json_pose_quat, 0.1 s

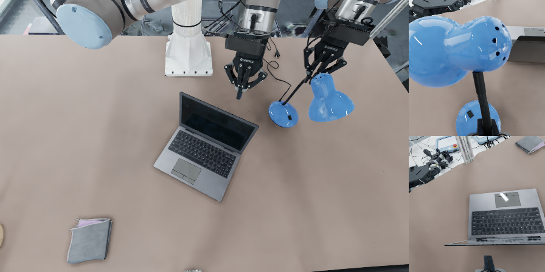R 469 156 277, 47 -10 -88, -50 -85 -17, 0. L 404 412 271, 38 -19 -91, -44 -90 0, 13. Camera 803 6 704, -42 7 -91, 6 100 5
{"right": {"position": [0.469, 0.156, 0.277], "rotation": [0.020, -0.930, 0.272, -0.245], "gripper": 0.000}, "left": {"position": [0.404, 0.412, 0.271], "rotation": [0.049, 0.950, -0.223, 0.211], "gripper": 0.013}}

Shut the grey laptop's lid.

{"right": {"position": [0.470, 0.158, 0.255], "rotation": [0.021, -0.930, 0.272, -0.245]}, "left": {"position": [0.404, 0.412, 0.270], "rotation": [0.049, 0.951, -0.222, 0.211], "gripper": 0.000}}
